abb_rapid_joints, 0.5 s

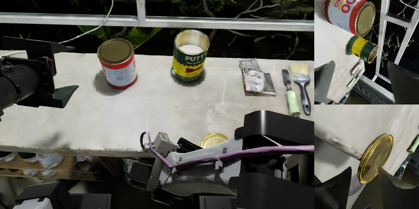R joints 74 98 34 -44 47 25, 143 -142 12, 64 -40 -65, 54 -36 76, 43. L joints 9 47 47 -36 14 -81, 278 200 241, 82 -11 -57, 56 -7 82, 87. Camera -9 -7 586, 50 2 -87, 2 -100 -1
T_ROB_R: MoveAbsJ [74.0,98.2,33.7,-43.8,47.0,25.4], vmax, fine, tool0;
T_ROB_R: g_MoveTo 42.6;
T_ROB_L: MoveAbsJ [9.2,47.2,47.1,-35.5,13.5,-80.6], vmax, fine, tool0;
T_ROB_L: g_MoveTo 86.6;

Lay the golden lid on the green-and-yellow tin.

T_ROB_R: MoveAbsJ [73.4,97.8,32.4,-43.9,47.1,24.7], vmax, fine, tool0;
T_ROB_R: g_MoveTo 42.2;
T_ROB_L: g_MoveTo 86.8;
